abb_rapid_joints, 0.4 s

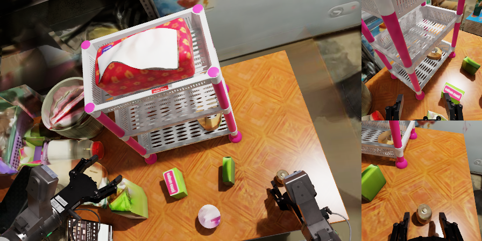R joints -36 8 -21 -118 -2 26 -14, 336 -106 47, 81 15 -57, 18 -98 0, 51. L joints 28 55 -22 -115 -32 21 -45, 412 280 220, 61 -62 -49, -75 -65 -11, 69. Camera 164 -37 899, 42 17 -89, -16 -95 -25
T_ROB_R: MoveAbsJ [-35.8,8.0,-20.8,-118.5,-2.1,26.3,-13.5], vmax, fine, tool0;
T_ROB_R: g_MoveTo 51.2;
T_ROB_L: MoveAbsJ [28.4,55.0,-22.1,-115.0,-31.9,20.9,-44.7], vmax, fine, tool0;
T_ROB_L: g_MoveTo 69.3;

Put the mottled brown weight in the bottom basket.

T_ROB_R: MoveAbsJ [-31.2,8.9,-21.8,-114.7,1.3,26.2,-15.3], vmax, fine, tool0;
T_ROB_R: g_MoveTo 10.5;
T_ROB_L: g_MoveTo 70.2;
